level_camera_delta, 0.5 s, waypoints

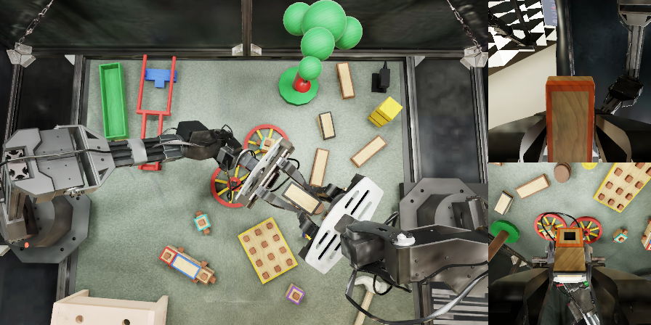R 107 598 17, -30 91 30, -59 7 -80, 31. L 107 633 20, 76 -28 -58, 59 -6 81, 31. Camera 861, 0 99 15, 100 0 0

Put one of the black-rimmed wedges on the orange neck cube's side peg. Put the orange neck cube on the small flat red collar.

R499498499500499498469 L500503500500500501469
